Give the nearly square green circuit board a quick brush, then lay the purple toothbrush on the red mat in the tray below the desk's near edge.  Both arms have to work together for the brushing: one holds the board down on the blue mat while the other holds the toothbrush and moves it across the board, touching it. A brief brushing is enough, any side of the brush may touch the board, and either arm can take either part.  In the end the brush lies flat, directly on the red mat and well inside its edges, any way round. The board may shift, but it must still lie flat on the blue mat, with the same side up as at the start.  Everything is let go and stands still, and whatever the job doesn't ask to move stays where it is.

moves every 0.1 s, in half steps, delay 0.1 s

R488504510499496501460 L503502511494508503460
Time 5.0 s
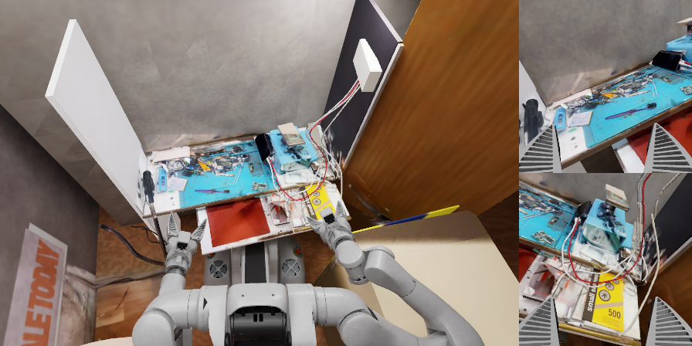C558 R564757375493564576586465538119e624724263 L435767367497540592596526492119e453732208

R476510522499492501460 L503504523490516507460
R463512536497490503460 L504498540488524510460e390604572
R453514544496486504460e518458553 L508498549483530512460e353620611
R449514548497484503460e515458556 L517494558483536515460
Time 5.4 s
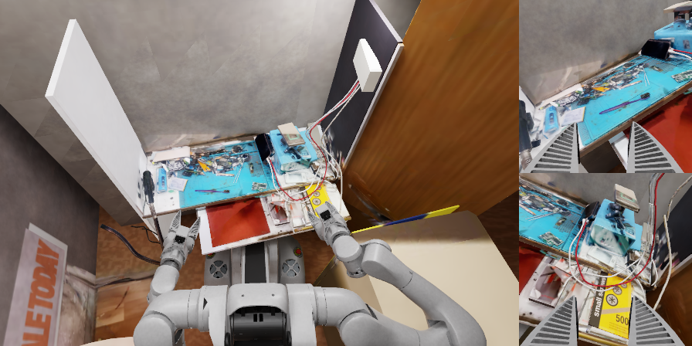C558 R559760379487566574584468543056e625721268 L435770371506550587593529477056e441743217

R450524541494484503460 L508488561486534514483
R449522542496486504472 L506494558483534515500
R452516548499486504489 L503498558482532516500
R450516546497484503500 L500500558483532517500
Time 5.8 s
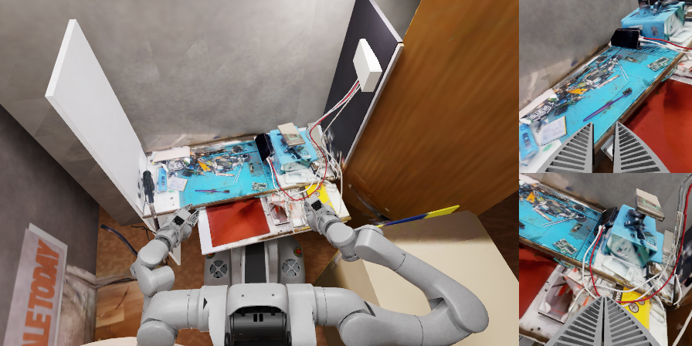C558 R549764388478568570580472552000e627714279 L438771380522562575582531451026e410755245

R452518545497484503500 L500502555482534516500
R452518548497486503500 L497504552482534516500e392416619
R452520545497486503500 L497504552482532516500e406402610
R445498569502484504500e487550589 L491506553483530517500
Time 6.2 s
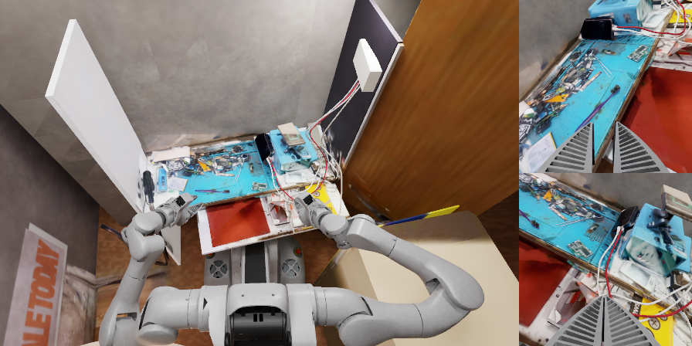C558 R540772392470571564576477561000e627711288 L440773390532574559565529429026e389745271

R437492584503480506500e468588600 L494504552483532517500
R424494594503476506500e450612607 L494502552482532516500e459396607
R407496597503472508500e438614615 L491500555483532515500e469388605
R396498594503470508500e432598615 L480496564486530517500
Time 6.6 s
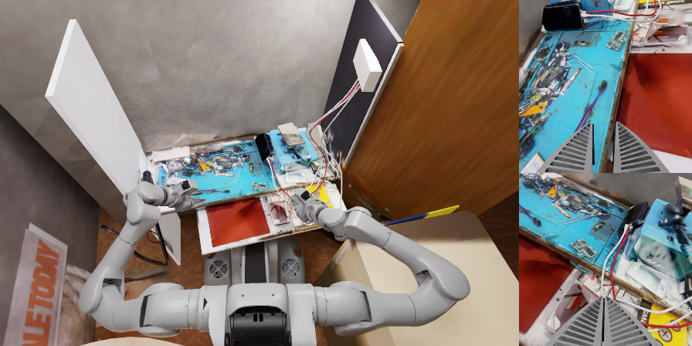C558 R536778399465572560573480566000e624721296 L442778397537585538543521412026e379727293

R400496587502472507500e435568603 L483492564488530516500
R424490574502480507500 L487484565486530514500
R448504558502486507500 L486480570489528514500e522378613
R454522548497486506500 L488478574489530514500e538376617
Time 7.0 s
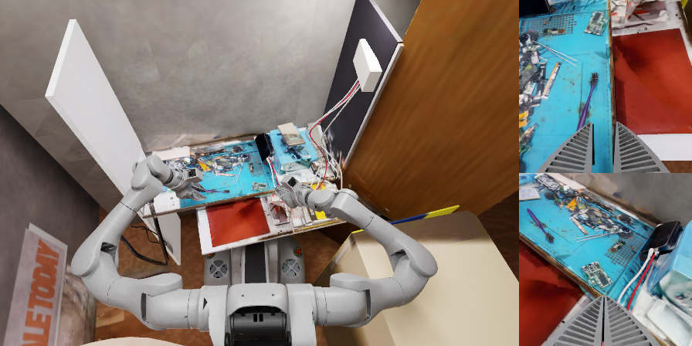C558 R520782412453571552561484577000e614734312 L442785404534593516520509402026e379709314

R454524545497486506500 L488478580489534514500e562372626
R463514539500490506500 L492474575492530512500e569382613
R470510529502492504500 L493470568496526510500e574396596
R485504516 L496460560503514506500e548432554
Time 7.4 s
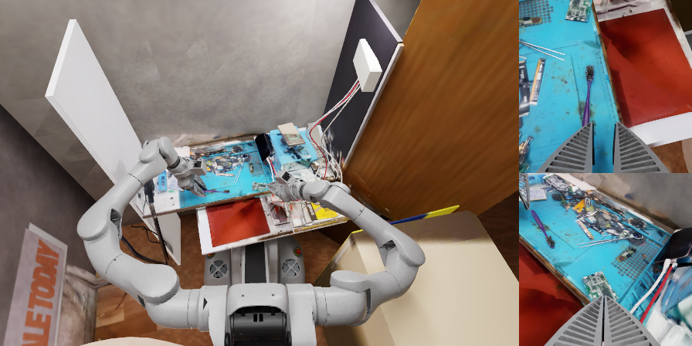C558 R513788419447571546555488583000e609737318 L441790410528596498501497400026e387692332

R493496507 L503456547507504501500
R499494504 L505484513
R499496504 L503496500
R497496503
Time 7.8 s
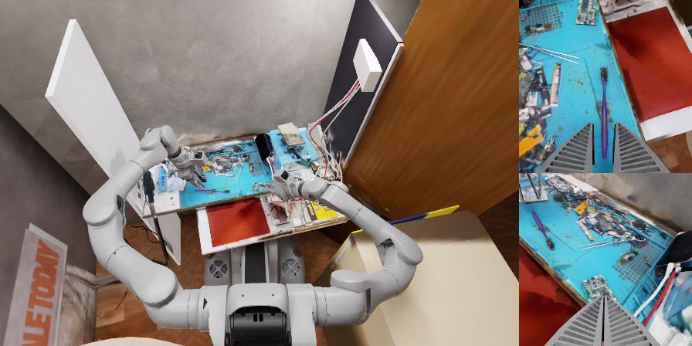C558 R512789420446570546554488583000e608737319 L441785417527596499497500400026e393685338

R499498501
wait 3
L506520500
L510540501
L514552500
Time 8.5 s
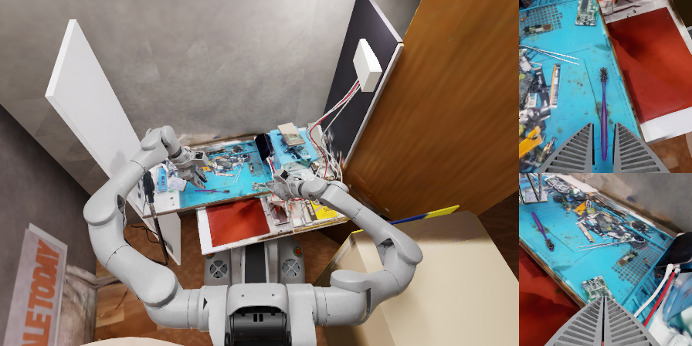C558 R512788420445570546554488583000e608737319 L442786417527596499497499400026e393685339

L516554498
L514546500e512500511
L511538500e512492511
L507510513
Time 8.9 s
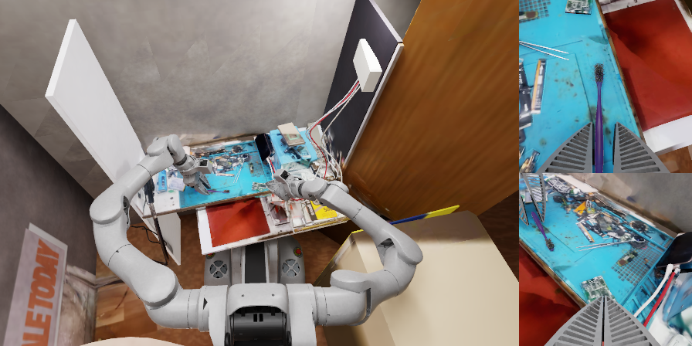C558 R512788420445570546554488583000e608737319 L444797415527596497497498400026e396688341

L504504510
L503506506
L502506504
L501508501e504484504
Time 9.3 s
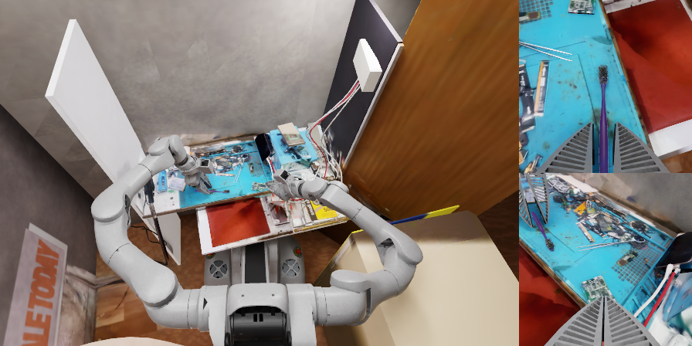C558 R512788420445570546554487583000e608737319 L445798416527596498496499400026e397687342

L500506500e506482503
L499494510504500501474
L500496508503500500474
L500500503501498499491
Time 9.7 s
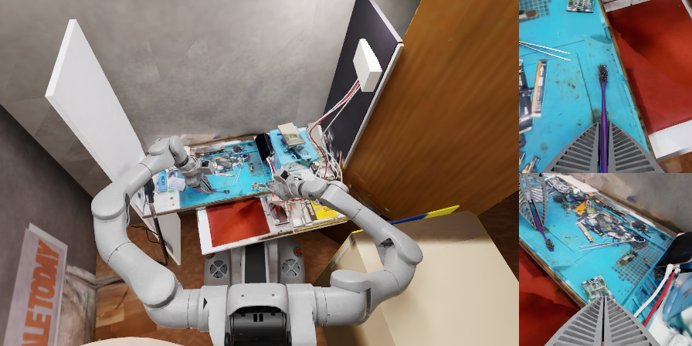C558 R512788420445570546554487583000e608737319 L446798416527596498496499400010e398685342

L497504500500498500492
L499502501501500501492
hold
hold
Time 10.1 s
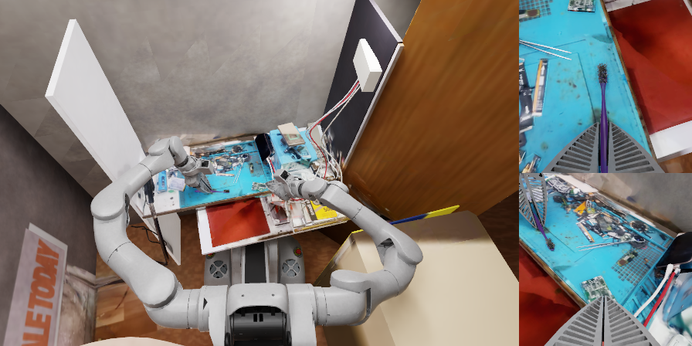C558 R512788420445570546554487583000e608737319 L445799416527596499497500400009e397686342

hold
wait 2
R492508509 L503486500500496503492
R483516517 L504472498500494506492
R476524522 L520456500499490510492
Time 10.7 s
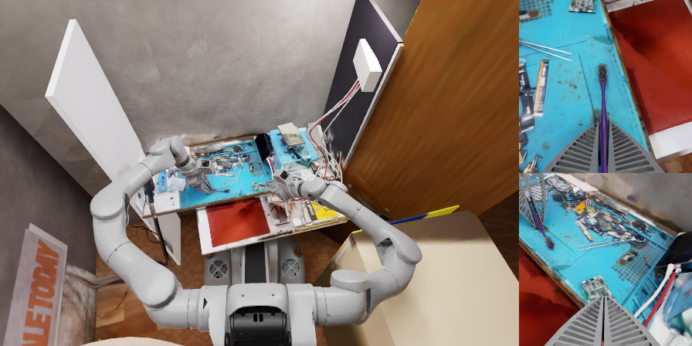C558 R511790421446570546554487583000e607738319 L446797416525597499498500400009e398684342

R476530522 L534446499499488513492
R482530513 L558452497498488514492
R489528509 L568462496498486514492e554456530
R494524503 L575474497498486514492e566462535
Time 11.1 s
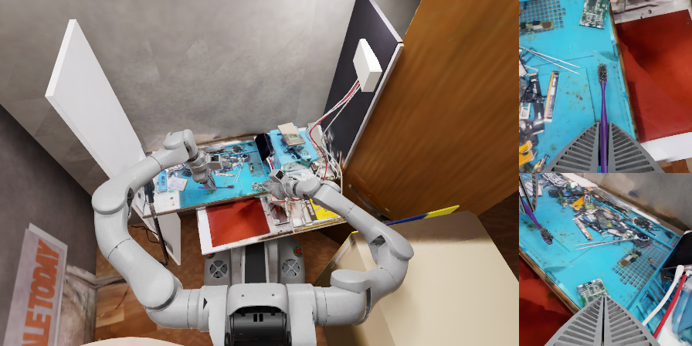C558 R507795425446570546554487583000e603741321 L453789416516599500508499400009e402678345

R499522499 L574476501499488516492
R498518496 L578488497499488516492
R498516496 L578496497499486516492
R498514496 L578506497498486514492
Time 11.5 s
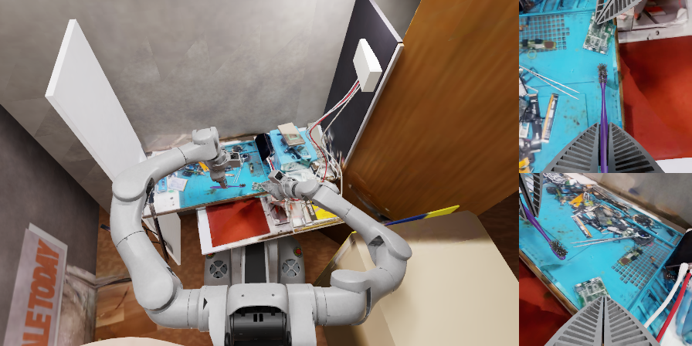C558 R507798425445570546554487583000e603742321 L467786415505600500518499402009e416674352

R501512496 L578516494498488514492
R501510496 L561518492499490510492
R501510496 L544518492497494506492e565498510
R501510496 L520512494e538492503
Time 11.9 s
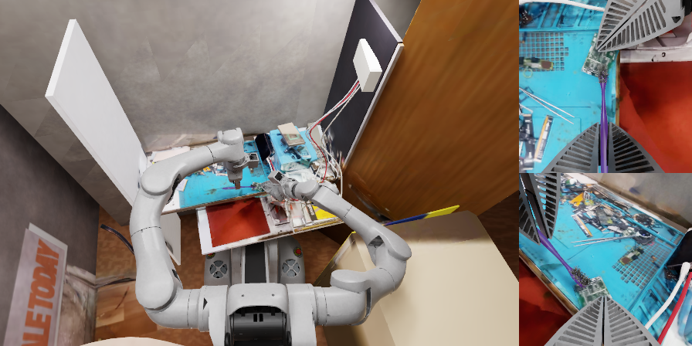C558 R507799425445570546554487583000e602742321 L479788415497600499526500403009e432675357

R501510496 L511498505
R500506497 L506496503
R500506497
R500506497
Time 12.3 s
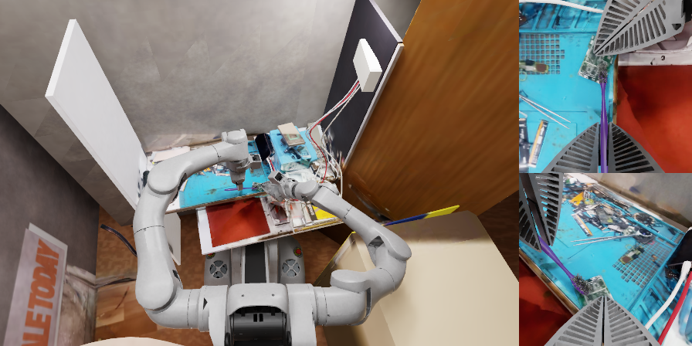C558 R507799425445570546554487583000e602742321 L480789415496600499527500404009e436674357

R500506497
R501504496
R503504497
R501504496
R501506496
R501504499
R500504497
R501504496
R503504497 L501508499
R501504499 L501516499
R500504497 L501518499
R501504496 L501514499
R503504497 L502508504
R501504499 L502506510e517492500
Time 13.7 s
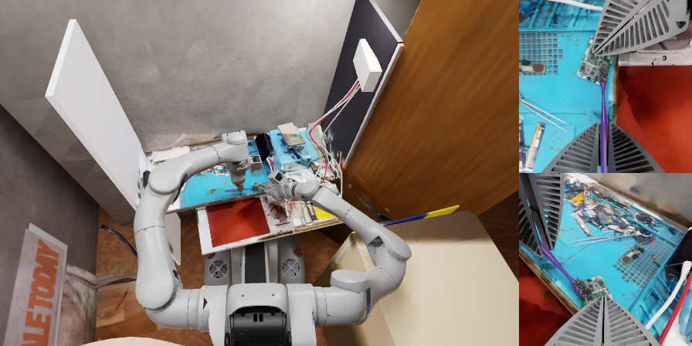C558 R507799425445570546554487583000e602742320 L481791415496600499527500404009e437675357

R500504497 L502506527e535492501
R501504496 L505498547
R503504497 L508498541
R501504499 L504502531
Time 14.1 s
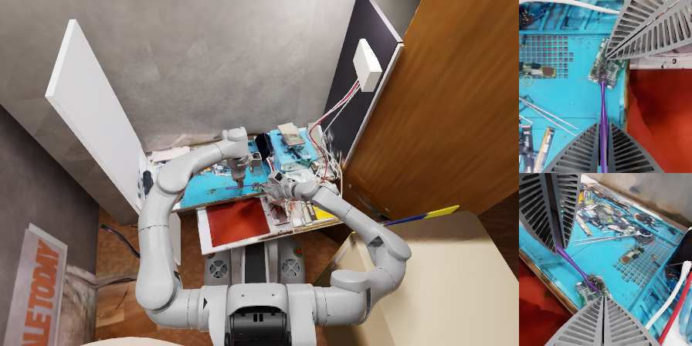C558 R507799425445570546554487583000e602742320 L481792420497600498527499404009e442675357

R500504497 L499506504
R501504496 L495506485
R503504497 L491504466
R503504497 L489502456
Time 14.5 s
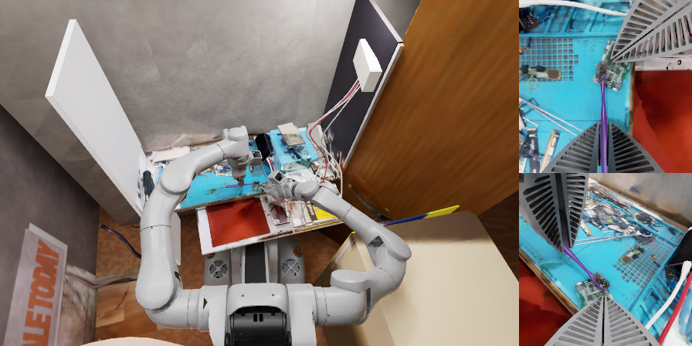C558 R507799425445570546554487583000e602742320 L481793420496600499527500404009e443675357

R500504497 L488502464
R500504497 L488502472e477486495
R503504497 L494502494e501486499
R503504497 L498500517
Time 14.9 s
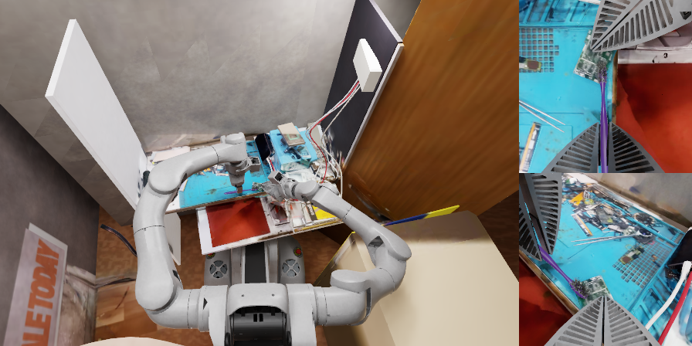C558 R507799425445570546554487583000e602742320 L479793414496600498527499404009e438674357

R501504496 L505500535
R500504497 L504502545
R501504499 L504504540
R503504497 L503506528
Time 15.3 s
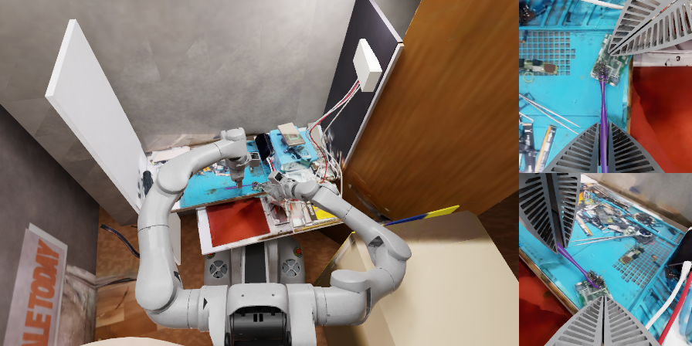C558 R507799425445570546554487583000e602742320 L480793421497600499527500404009e443674357

R503504497 L500506503
R501504496 L495506485
R501504496 L491504466
R503504497 L489502456
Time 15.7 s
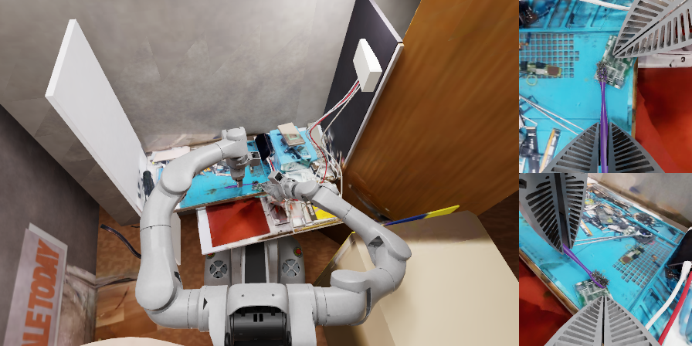C558 R507799425445570546554487583000e602742320 L480794421496600499527500404009e444675357

R503504497 L489502465
R501504496 L490502479
R501504496 L494492492
R503504497 L497482497
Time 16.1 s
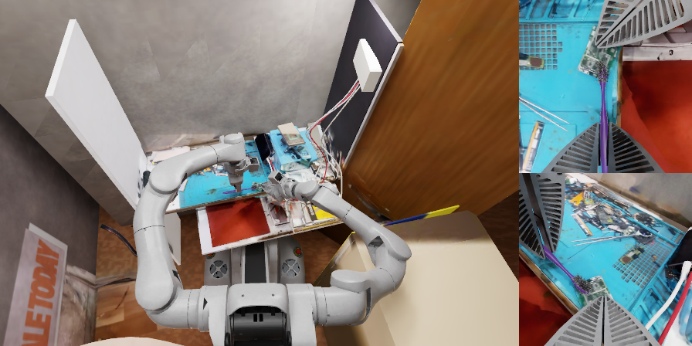C558 R507799425445570546554487583000e602742320 L478794415496600499527500404009e438673357

R503496497 L500472494e504470493
R501486496 L503468489e503466491
R501474499 L504466496
R502460504 L504474490
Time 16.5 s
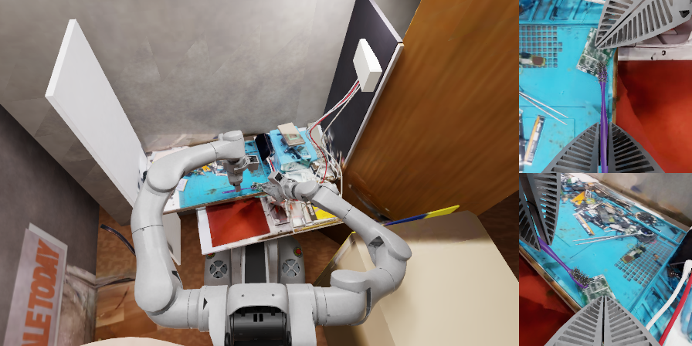C558 R507799424445570545554488583000e603742321 L478790414496600498527499404009e437669356

R503464508 L501486493
R502480507 L500494497
R502490507
R502490507
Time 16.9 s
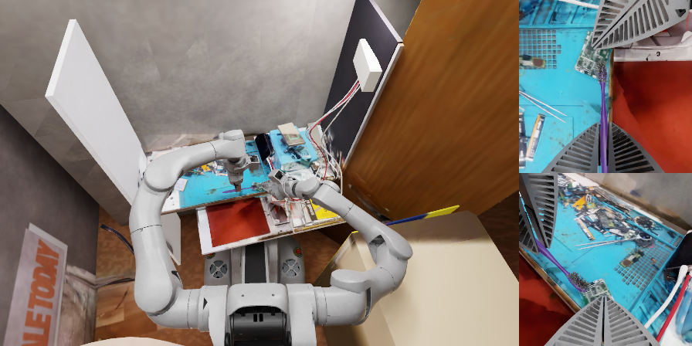C558 R507795424445570545554488583000e603741322 L479787412496600499527500404009e437667355

R500490506
R500490506
R500492506
R500494503
hold
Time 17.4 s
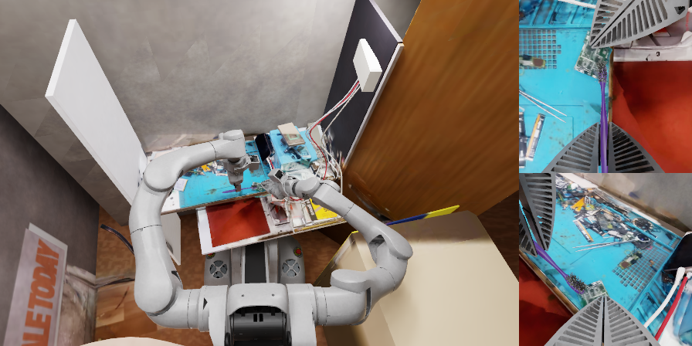C558 R507794425445570546554488583000e603741322 L479787412496600499527500404009e436667355

hold
R501484499 L497498477501500496492
R503470497 L495496453503500491492
R513454493500500500540 L486508434503500489492
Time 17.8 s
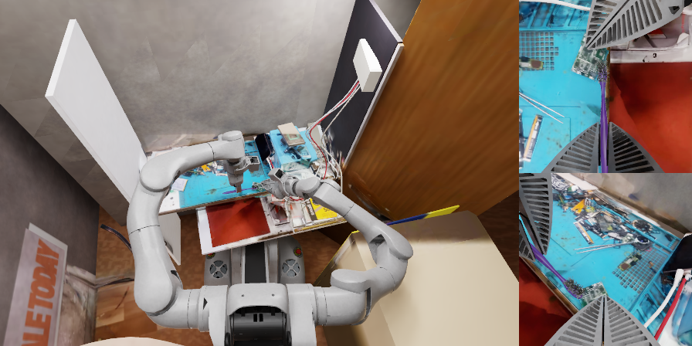C558 R507792424445570546554488583000e603740322 L479786410499600500526500404009e432667354

R519448485499500499540 L483522423503498489492
R525446482500500497529 L480542420501498487492e410522472
R528448480501500499506 L480554423501500487492e420524471
R532450478 L489560445503500489492
